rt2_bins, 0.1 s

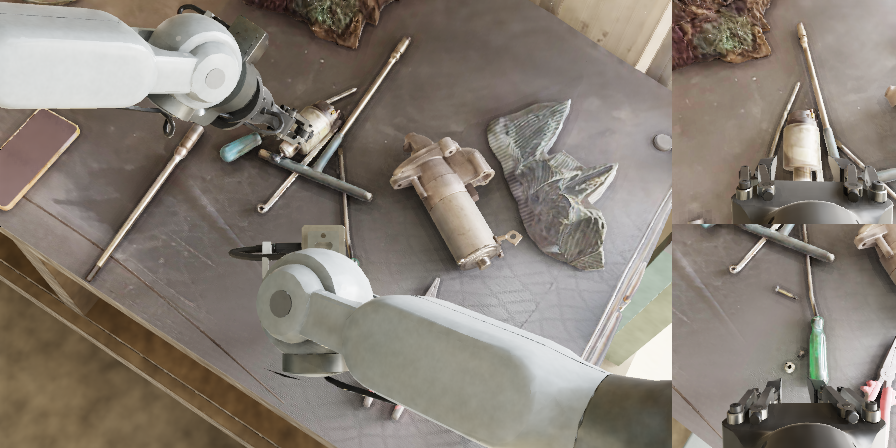R 448 28 54, 30 16 -94, 49 -87 1, 31. L 668 197 68, 48 -10 -87, -19 -98 1, 60. Camera 143 -148 956, 41 22 -88, 47 -88 0

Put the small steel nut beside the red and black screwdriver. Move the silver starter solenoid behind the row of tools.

0 128 128 128 128 128 128 169 128 128 128 128 128 127 79
